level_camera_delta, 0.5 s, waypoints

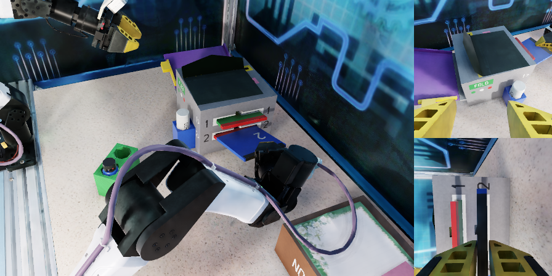R 157 567 585, 0 24 97, 9 97 -24, 8. L -161 397 784, 91 42 3, 4 0 -100, 45. Camera 658, 2 67 74, 100 -3 0

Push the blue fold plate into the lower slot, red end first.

R507499500500504499492 L500500500500500500501
